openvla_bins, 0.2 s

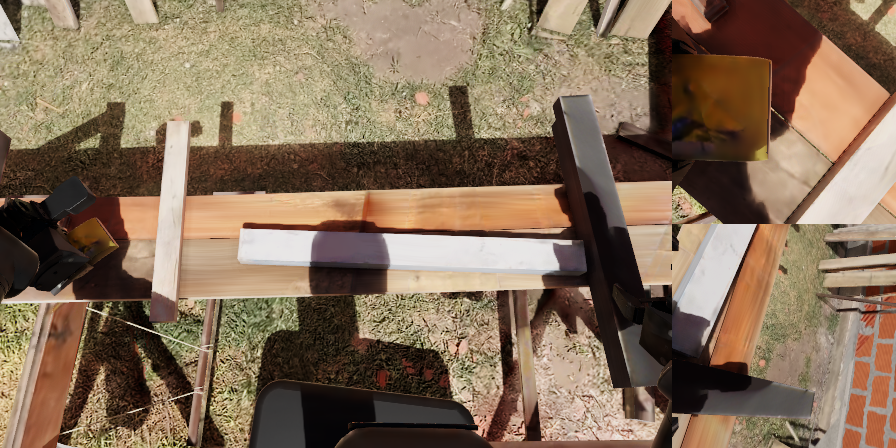R 489 75 844, -32 -51 80, 92 -36 13, 105. L -500 58 994, 7 23 97, 65 73 -22, 73. Camera 1014, 0 -33 -94

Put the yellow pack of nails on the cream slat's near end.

128 128 128 128 128 128 255 161 134 120 128 139 156 77
